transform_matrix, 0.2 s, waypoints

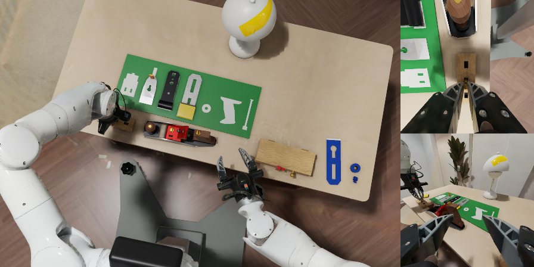R 371 -141 151, 82 48 -31, 50 -86 0, 66. L 436 281 50, 1 1 -100, -99 11 -1, 4. Camera 163 -93 1413, 20 5 -98, 20 -98 -1
right matrix: 0.263 0.502 0.824 0.371 0.156 -0.865 0.477 -0.141 0.952 0.003 -0.305 0.151; gripper: 0.066
left matrix: -0.110 -0.994 0.008 0.436 -0.994 0.110 0.010 0.281 -0.011 -0.007 -1.000 0.050; gripper: 0.004

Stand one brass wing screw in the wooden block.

right matrix: 0.263 0.504 0.823 0.371 0.157 -0.864 0.479 -0.141 0.952 0.003 -0.306 0.151; gripper: 0.068
left matrix: -0.110 -0.994 0.008 0.435 -0.994 0.110 0.010 0.281 -0.011 -0.007 -1.000 0.046; gripper: 0.000
